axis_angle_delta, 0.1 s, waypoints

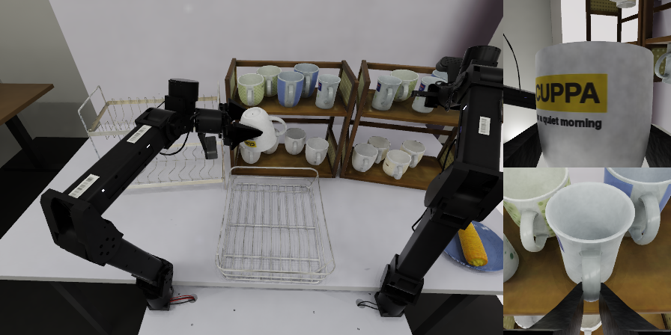R 406 -457 345, 81 -18 -55, -22 -97 -1, 13. L 252 55 357, 18 -97 -18, 98 18 2, 75. Camera -322 50 704, 76 2 -65, 2 -100 0

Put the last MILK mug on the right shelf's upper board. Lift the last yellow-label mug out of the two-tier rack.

right position: 0.4 -0.2 -0.4; rotation: -0.20 -0.41 -0.89 0.7; gripper: 0.0
left position: 0.1 0.1 0.0; rotation: -0.15 -0.91 -0.38 0.3; gripper: 3.5
